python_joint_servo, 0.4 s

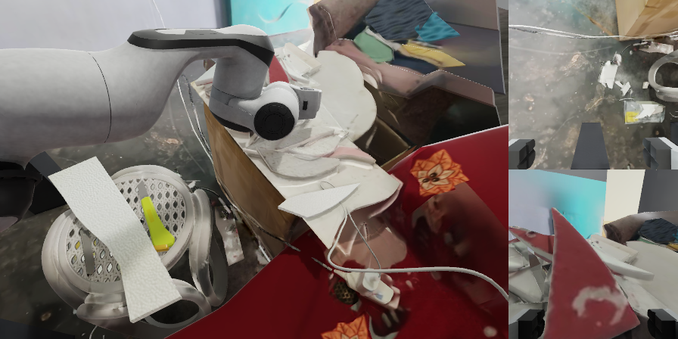R joints 2 87 29 -34 54 148 -60, 860 -94 89, 52 76 -40, 83 -55 4, 78. L joints 0 -37 0 -159 -1 120 44, 329 334 311, -2 -1 -100, 1 -100 1, 78. Camera 536 -604 492, 27 57 -78, 90 -43 0
right.servo_j([0.043, 1.514, 0.509, -0.594, 0.950, 2.577, -1.040])
right.gripper.move(0.078)
left.servo_j([-0.006, -0.650, -0.008, -2.767, -0.013, 2.095, 0.772])
left.gripper.move(0.078)

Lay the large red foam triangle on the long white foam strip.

right.servo_j([0.055, 1.526, 0.504, -0.566, 0.945, 2.565, -1.028])
